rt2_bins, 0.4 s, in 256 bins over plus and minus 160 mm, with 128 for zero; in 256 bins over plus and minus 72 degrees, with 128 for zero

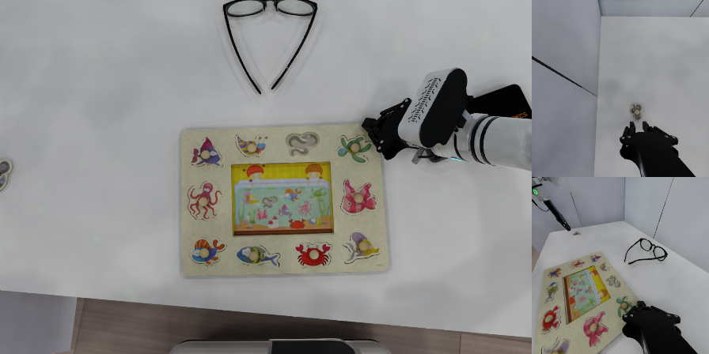R 422 -118 21, 33 57 -75, 87 -50 0, 0. L 316 452 44, 26 -2 -97, -8 -100 0, 25. Camera 151 2 852, 23 4 -97, 1 -100 -4

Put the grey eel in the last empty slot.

0 128 128 128 128 128 128 255 151 126 112 128 128 128 153
